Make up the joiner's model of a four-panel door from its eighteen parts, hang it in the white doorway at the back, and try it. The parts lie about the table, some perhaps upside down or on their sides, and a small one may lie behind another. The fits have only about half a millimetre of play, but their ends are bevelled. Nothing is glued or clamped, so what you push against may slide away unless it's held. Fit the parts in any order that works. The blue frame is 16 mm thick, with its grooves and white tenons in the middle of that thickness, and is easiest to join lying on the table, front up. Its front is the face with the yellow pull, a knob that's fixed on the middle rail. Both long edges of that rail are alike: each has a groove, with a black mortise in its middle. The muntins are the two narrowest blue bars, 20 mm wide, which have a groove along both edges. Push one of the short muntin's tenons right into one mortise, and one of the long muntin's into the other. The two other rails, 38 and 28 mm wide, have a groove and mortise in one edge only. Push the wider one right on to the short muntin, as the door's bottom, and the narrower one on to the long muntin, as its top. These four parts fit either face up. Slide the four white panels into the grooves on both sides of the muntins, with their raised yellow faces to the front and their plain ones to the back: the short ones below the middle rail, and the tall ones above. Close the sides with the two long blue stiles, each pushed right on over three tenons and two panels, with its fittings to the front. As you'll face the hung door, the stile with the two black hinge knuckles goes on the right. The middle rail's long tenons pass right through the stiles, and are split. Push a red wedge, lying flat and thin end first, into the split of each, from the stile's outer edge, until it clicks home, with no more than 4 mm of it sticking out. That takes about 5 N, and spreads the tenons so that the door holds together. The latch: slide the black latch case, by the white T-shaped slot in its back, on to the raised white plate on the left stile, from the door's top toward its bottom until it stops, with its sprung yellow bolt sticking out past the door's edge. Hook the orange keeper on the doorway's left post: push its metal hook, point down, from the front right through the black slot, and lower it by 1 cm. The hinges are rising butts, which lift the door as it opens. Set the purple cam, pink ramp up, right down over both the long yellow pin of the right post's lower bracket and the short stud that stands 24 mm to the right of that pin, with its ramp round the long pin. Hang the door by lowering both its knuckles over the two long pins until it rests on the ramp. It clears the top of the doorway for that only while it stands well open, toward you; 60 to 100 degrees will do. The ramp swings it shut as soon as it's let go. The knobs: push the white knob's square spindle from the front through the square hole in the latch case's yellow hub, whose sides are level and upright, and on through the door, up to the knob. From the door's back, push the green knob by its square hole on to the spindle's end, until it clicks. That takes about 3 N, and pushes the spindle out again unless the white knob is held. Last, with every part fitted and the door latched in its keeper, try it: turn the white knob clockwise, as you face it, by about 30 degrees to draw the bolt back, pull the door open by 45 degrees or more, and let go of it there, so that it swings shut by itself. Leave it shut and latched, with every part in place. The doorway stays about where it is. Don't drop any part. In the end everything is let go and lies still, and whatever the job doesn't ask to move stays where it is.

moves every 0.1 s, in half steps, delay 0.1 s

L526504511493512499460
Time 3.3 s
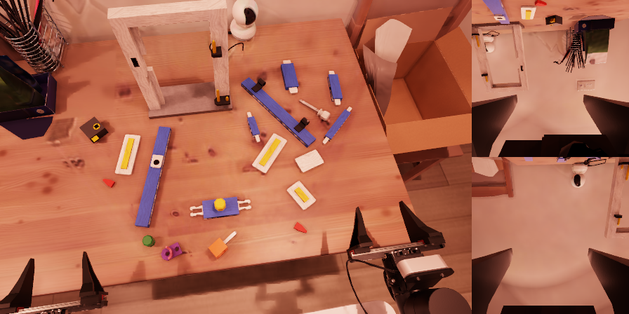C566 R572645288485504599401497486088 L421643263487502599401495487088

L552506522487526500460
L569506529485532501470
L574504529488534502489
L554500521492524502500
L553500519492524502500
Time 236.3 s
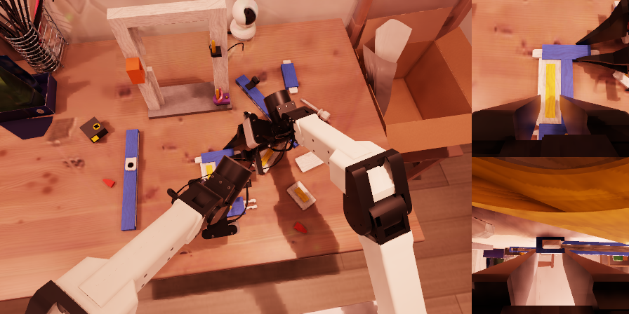C566 R493685333417554486518503402028 L486675310490586550598500520024

R499498489
R499498489
R499498489
R499498489
R499498489
R499498489
R501498497498500501490
R502496504500500500490
R502496504500500500516
R501496502500500500516
R501494502501500502514
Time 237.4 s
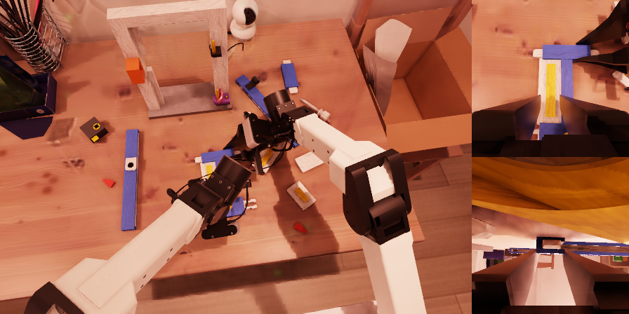C566 R494687333419557487517502402034 L486675310490586550598500520024

R492478497499498512500
R492478497499496512500
R492478497500496509500
R492478497500498509500
R500454500501498511500 L503494501497494490500
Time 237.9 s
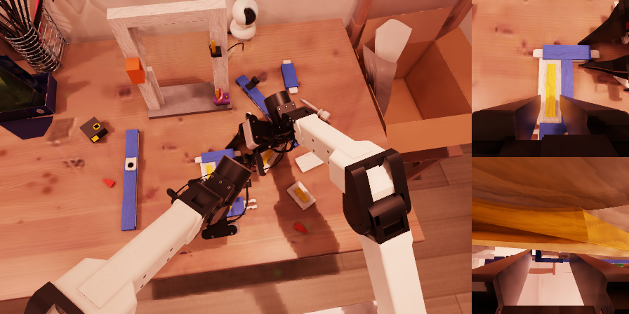C566 R495688333420558487517501401042 L486675310490586550598500520024

R510430502502498508500 L504490503496488480500
R514438509500508496500 L507492501495482469500
R509462513501520486500 L511498499495478464500
R507494521500530478500 L515500499494478463500
R503508528501536477500 L516498501495478460500
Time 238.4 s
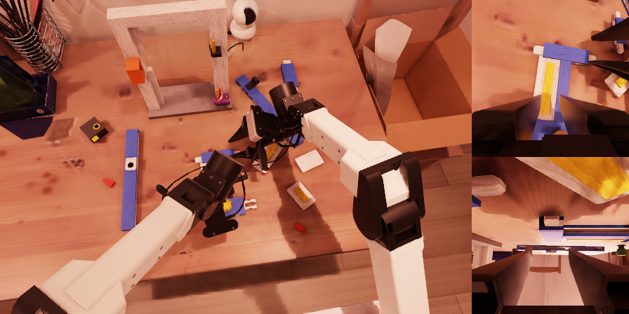C566 R497679334421561492510501401042 L487673310500589546594484532024

R505508531501540481500 L516496501493476461500
R507502535504542482500 L516494501493476461500
R506494537507544487500 L518492500491478462500
R506490537506546490500 L516490501490478460500
R509486538506546495500 L516488501490478460500
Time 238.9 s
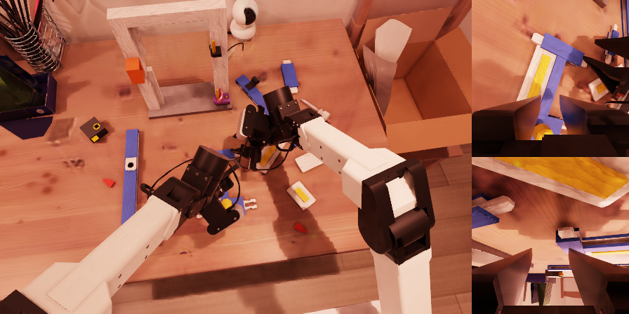C566 R499682340434573515480502402042 L489672310517589542578461549024

R511482537510546497500 L518486500488478461500
R512484536512546501494 L520484499488478461500
R510486536511546503494 L517484498486480460500
R511488535511546508500 L517482498486480460500
R515488533514546509500 L517482498486480460500
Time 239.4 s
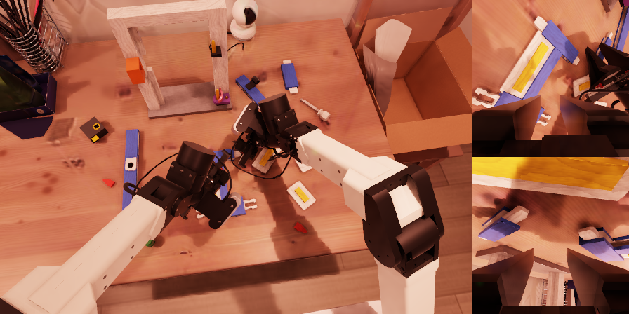C566 R503683346447575539449508415038 L491670309535585539555448565024

R517484532515546510500 L516482496484482461500
R516478530515546512500 L516484496483482459500
R517474527516546517500 L514490497481482460500
R518474525516544518500 L517494498481484460500
R520470521517544520500 L514500497481484460514
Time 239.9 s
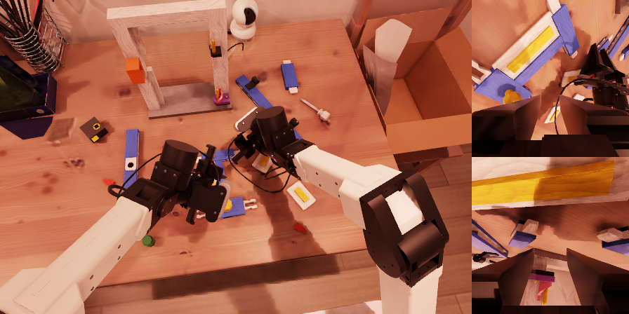C566 R507683349460568561423510437037 L493667308553577535528446579024

R521468518518542522500 L513504495481484460514
R523466517518542525500 L511502494479486461509
R525468516518542526500 L511500494479488461500
R518484518517532523500 L509500491477490460500
R510500519514524518500 L507500487475490461500
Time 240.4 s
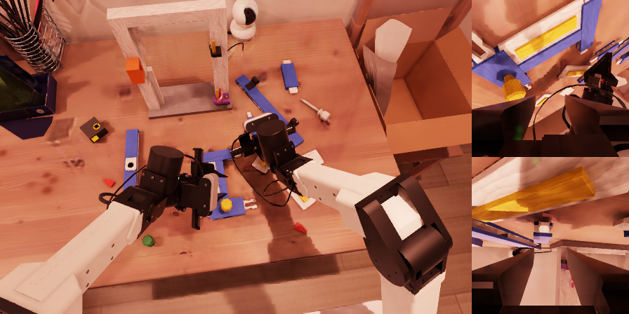C566 R513681351473557578407503465037 L494669306569565530503455589038

R504502516510514511500 L506498486476490463500
R503498510507508505500 L504496482474492464500
R499488507506504503500 L501494481474494464500
R501488506 L498492479473496462500
R502492504 L499494476472498465500
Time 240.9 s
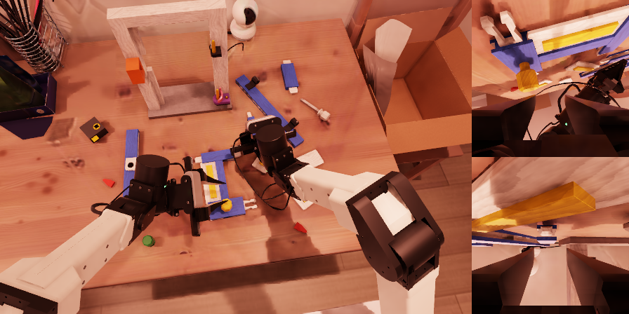C566 R514682353476552582404500472037 L494670302583550524486477596038

R502492504 L500494478475498470500
R500492504 L500492482483500477500
R499494503 L502498490489500483500
R499496503 L503504494493502488500
L505510493493502490500
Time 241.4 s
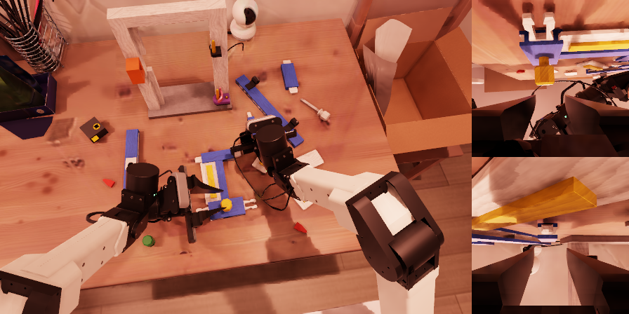C566 R514682353476551583404500473037 L493671298590538519481496598038

L503510494495502491500
L503508494495502491500
L503502496499500494500
hold
hold
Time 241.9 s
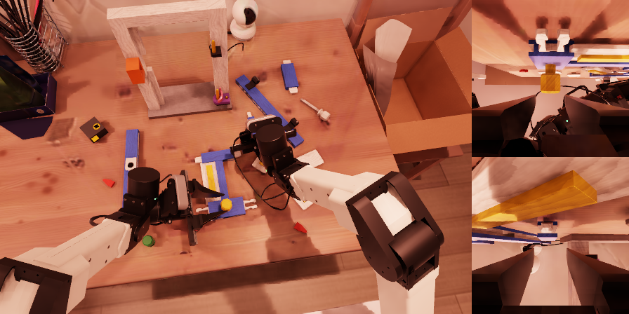C566 R514681353476551583404500473037 L494673296592535517481501598038

hold
hold
hold
hold
hold
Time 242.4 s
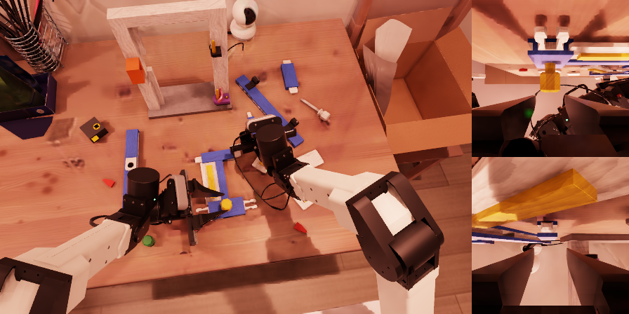C566 R514681353476551583404500473037 L494673296592534518481501598038

hold
R504510503 L506510499
R505518506 L512518501500502500500
R504522507 L512522501
R499522507 L508520503
R497518506 L506516503
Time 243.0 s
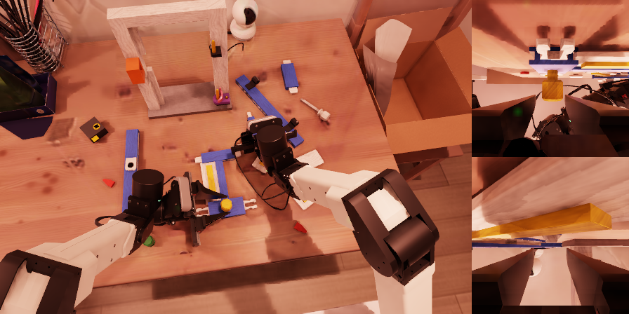C566 R514684354477551583404500474037 L496676296593534516482501598038

R497518506 L507518505
R497514504 L505514504
R496512502 L505512504
R498506501500498500463 L502506504500498500462
R498504501500498500463 L500506504500498500462
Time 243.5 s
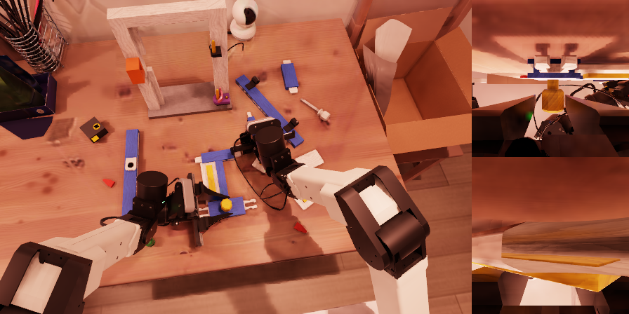C566 R514687355477550583404500474030 L497678296593533516483501599032

R500502500500498500477 L499504503499498503476
R500502500500498500482 L499504503499498503476
R499502498499498498482 L499506503499498503476
R497504499499498498482 L498504501
R499504498 L496512505498496505490
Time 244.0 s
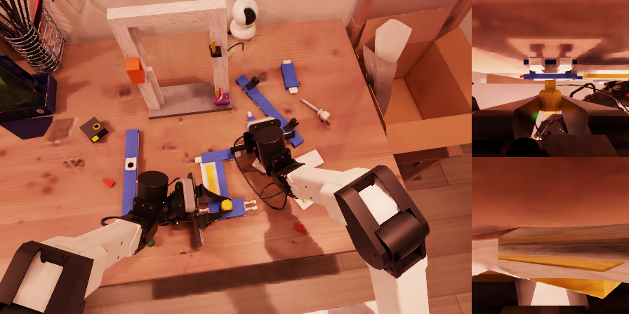C566 R514687356477550583404500474019 L497678296593533516483501598026

L494518505497494506490
L493522504497494506490
L491526505496492509490
L489530508495490512490
L487534509493488513490
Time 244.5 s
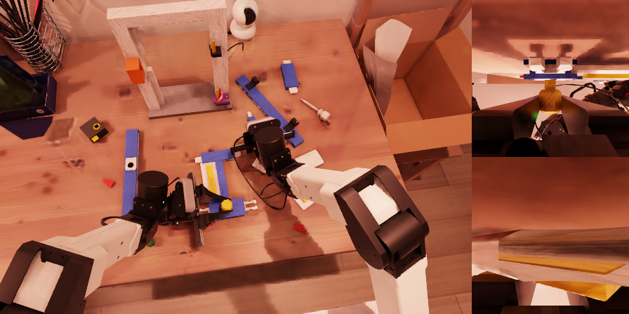C566 R514687356477550583404500473019 L497678296593533516483500599026

L487534509493488513490
L487534509493488513490
L487534509493488513490
L486534507495488512490
L486534507495488512490
L487534509493488513490
L487534509493488513490
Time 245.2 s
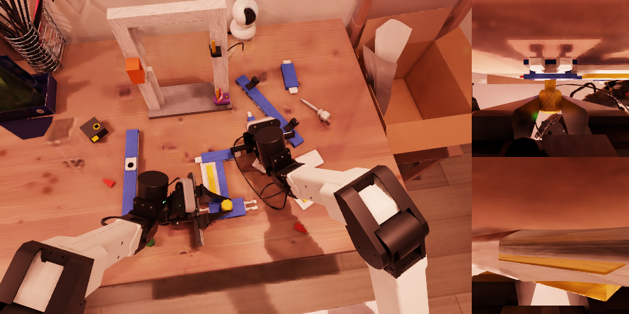C566 R514687356477550583404500473019 L497679296593533516483500599026

L486534507493488513490
R499474498 L485534506492488511490
R501448497 L484534504492488511490
R498426488 L484534504492488511490
R494414480502500504490 L484534504490490512490
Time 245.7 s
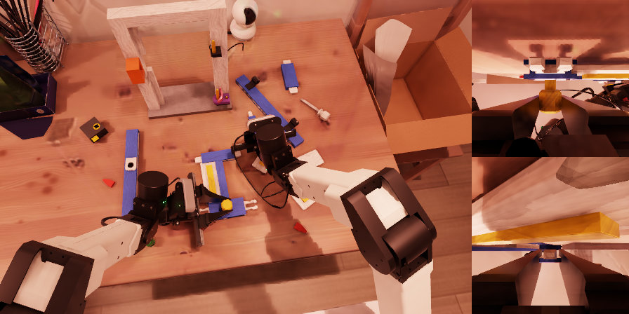C566 R514683355477552582404501473019 L497678297593533516483500598026

R494426476 L484534504490490512490
R492434468499502503490 L486534503492490511490
R490438460496504502490 L486534503492490511490
R485432454496504502490 L484534504492490511490
R492454472497506504490 L484534504492490511490
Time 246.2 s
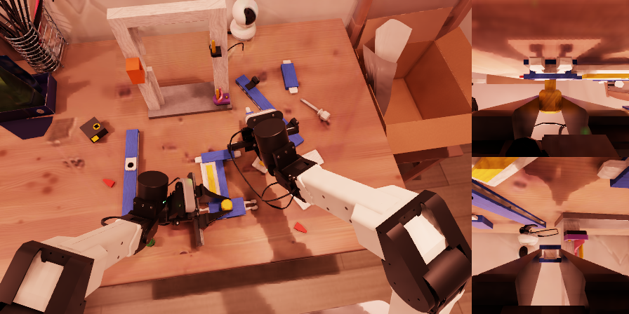C566 R512667347476553581404499472019 L497679297593533516483500598026

R498456470497506504490 L486534503492490511490
R499450460496506502490 L486534503492490511490
R494430449 L486534503492490511490
R496450466 L486534503490490512490
R501462463498506501490 L486534503492490511490
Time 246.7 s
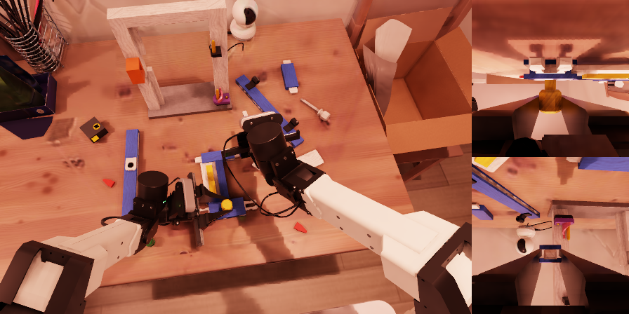C566 R509657337476555580404498473019 L497679297593533516483500598026

R503460451496508502490 L484534504492490511490
R499446437497506504490 L484534504492490511490
R500460462499506503490 L486534503492490511490
R496484459498508501490 L486534503492490511490
R489496445498508501490 L486534503492490511490
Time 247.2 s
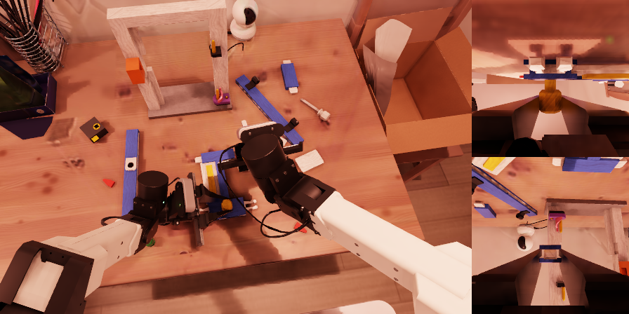C566 R509650326478558578403498475020 L497679297593533516483500598026

R481494429497508504490 L486534503492490511490
R490490455499508503490 L486534503492490511490
R496492457501508502490 L484534504492490511490
R495494444501510502490 L484534504492490511490
R490496429501508502490 L486534503492490511490
